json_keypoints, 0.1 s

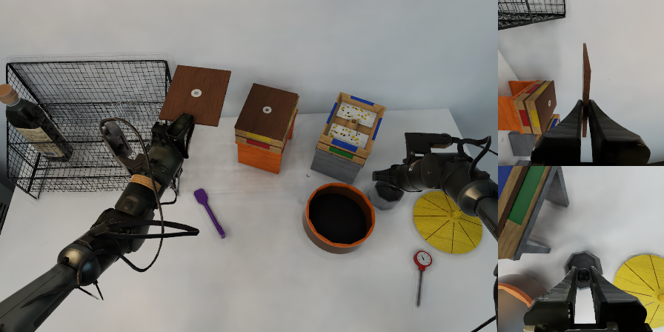R 373 -339 97, 39 -6 -92, -12 -99 2, 16. L 417 110 284, 91 -41 -1, 1 0 100, 6. Camera 25 15 792, 50 -3 -87, -5 -100 0
{"right": {"points": [326.1, -331.2, 206.9, 375.4, -320.7, 96.5, 371.2, -356.4, 97.1]}, "left": {"points": [307.6, 158.4, 285.7, 417.4, 109.6, 297.3, 417.1, 109.7, 271.5]}}

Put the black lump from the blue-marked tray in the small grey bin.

{"right": {"points": [325.3, -333.5, 179.0, 374.2, -330.3, 69.0, 371.9, -350.2, 69.2]}, "left": {"points": [307.7, 158.5, 285.9, 417.4, 109.7, 294.4, 417.2, 109.8, 274.4]}}
